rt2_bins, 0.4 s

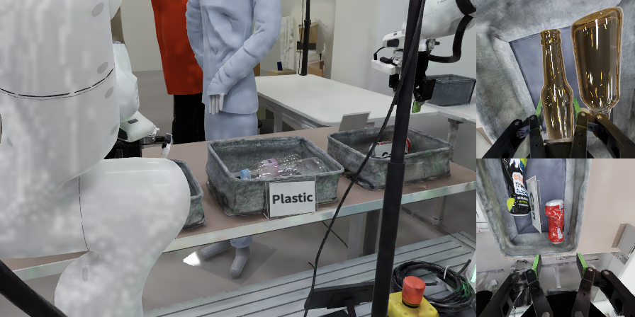R 411 -469 167, 14 -10 -99, 99 6 13, 65. L 380 335 33, 12 -2 -99, -98 17 -12, 52. Camera -504 401 438, 88 -34 -34, -36 -93 0

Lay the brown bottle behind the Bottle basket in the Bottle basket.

0 128 128 128 128 128 128 58 128 128 129 128 128 128 164
